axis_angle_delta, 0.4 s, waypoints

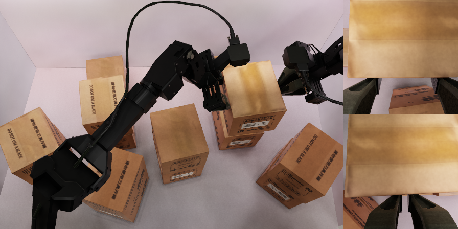R 398 -267 337, 0 51 -86, 99 10 6, 6. L 386 -127 331, 1 -53 -85, -99 -12 6, 69. Camera 11 1 985, 44 0 -90, 0 -100 0

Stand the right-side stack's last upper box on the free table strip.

right position: -10.0 5.6 4.9; rotation: -0.18 0.17 0.97 2.7; gripper: 0.6
left position: -10.9 2.3 5.3; rotation: 0.04 0.28 -0.96 1.8
